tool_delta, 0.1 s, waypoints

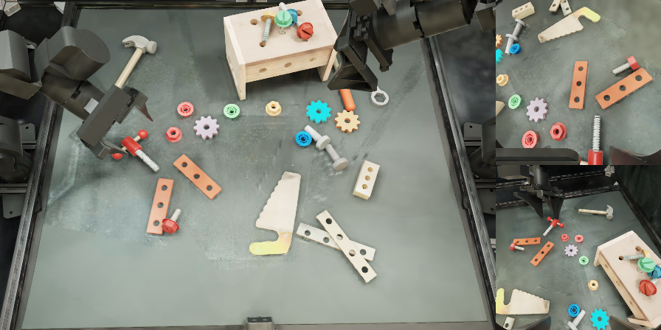R 153 519 396, -74 66 16, 20 -1 98, 74. L -198 673 352, 63 75 -21, -57 27 -78, 74. Camera 758, 2 92 40, 100 -2 0

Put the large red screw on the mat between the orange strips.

done
